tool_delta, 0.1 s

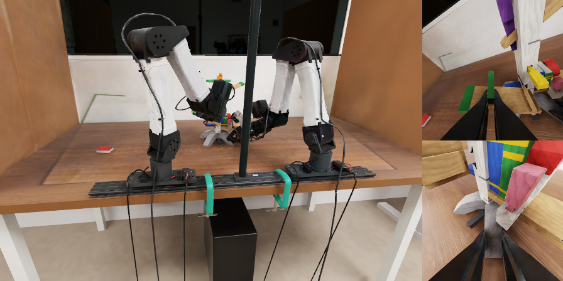R 89 348 946, -73 49 48, 55 1 83, 26. L -26 221 917, -28 25 93, 92 36 18, 8. Camera 378, 0 36 93, 100 0 0

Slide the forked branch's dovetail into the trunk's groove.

R500500500500500500489 L500500502500500500492
